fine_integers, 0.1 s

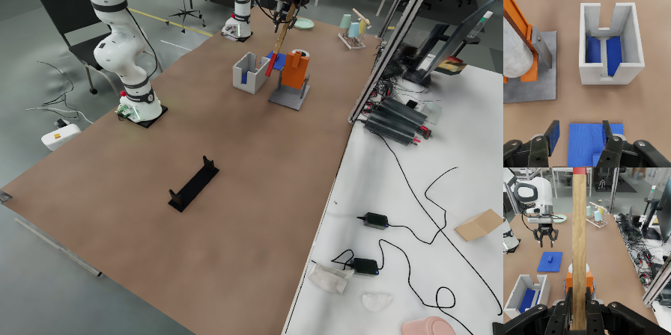R 598 -246 560, 2 83 -56, 100 0 3, 17. L 401 250 230, -2 -48 -88, -100 1 2, 57. Camera 854 -1140 861, -21 54 -82, 89 45 7
59778,-24629,55988,-16289,-16480,-9002,1683,40054,25022,23022,19293,-19451,4718,5651

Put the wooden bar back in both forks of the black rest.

56989,-28775,53193,-17050,-16787,-8001,30,39289,27779,21249,20138,-20383,3703,5688
